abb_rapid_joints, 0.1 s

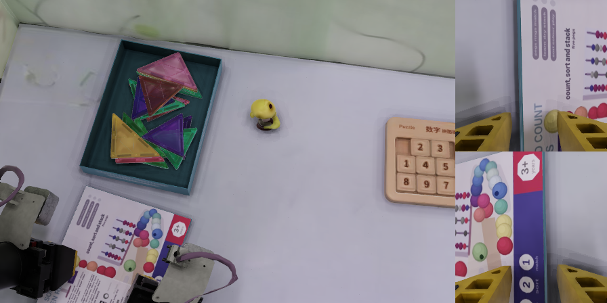R joints 79 102 52 -20 30 90, 145 98 20, 54 19 -82, -18 -93 -33, 34. L joints 36 69 24 -42 31 41, 176 250 22, 35 -39 -85, -18 -92 35, 34. Camera 56 -2 817, 35 4 -94, 11 -99 0
T_ROB_R: MoveAbsJ [79.2,102.3,51.8,-20.4,29.5,90.2], vmax, fine, tool0;
T_ROB_R: g_MoveTo 33.9;
T_ROB_L: MoveAbsJ [35.6,68.6,24.4,-42.0,31.2,40.7], vmax, fine, tool0;
T_ROB_L: g_MoveTo 34.2;

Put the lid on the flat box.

T_ROB_R: MoveAbsJ [79.2,103.3,53.1,-20.4,29.4,90.2], vmax, fine, tool0;
T_ROB_R: g_MoveTo 34.3;
T_ROB_L: MoveAbsJ [34.2,67.5,23.9,-41.9,30.9,39.5], vmax, fine, tool0;
T_ROB_L: g_MoveTo 34.3;
